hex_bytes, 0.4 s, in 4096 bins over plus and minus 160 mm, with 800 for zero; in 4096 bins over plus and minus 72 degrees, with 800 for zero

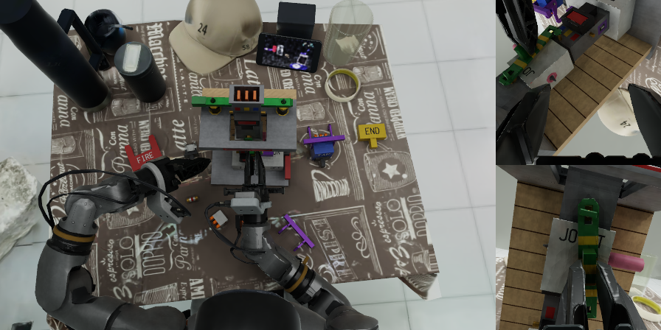R -3 711 223, -2 -27 96, 98 -22 -4, 9. L -115 706 207, 68 55 49, -69 70 19, 59. Camera 873, -2 96 27, 100 2 0

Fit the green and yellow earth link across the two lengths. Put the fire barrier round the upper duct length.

800800800800800800FFF800800800800800800453
